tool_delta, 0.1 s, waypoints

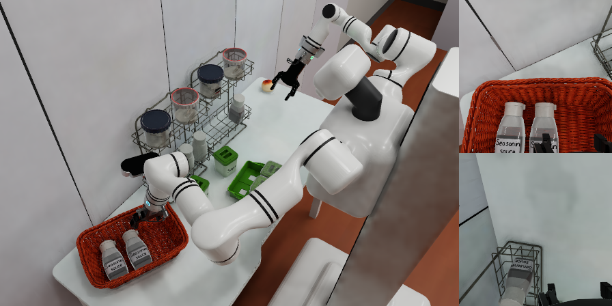R 197 923 1182, -49 83 -26, 78 28 -56, 61. L -226 935 617, -31 93 20, 83 17 53, 61. Camera 1102, 0 73 68, 100 -1 0

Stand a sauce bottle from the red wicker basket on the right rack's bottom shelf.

R500500500500500500501 L464473541498492503501
